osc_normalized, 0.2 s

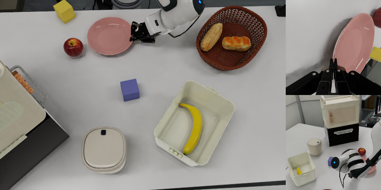R 423 48 31, -15 -64 -76, -11 -75 65, 4. Camera 1068 88 858, -42 1 -91, -2 100 2

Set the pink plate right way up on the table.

[0.000, 0.000, 0.000, 0.000, 0.000, 0.000, 0.40]
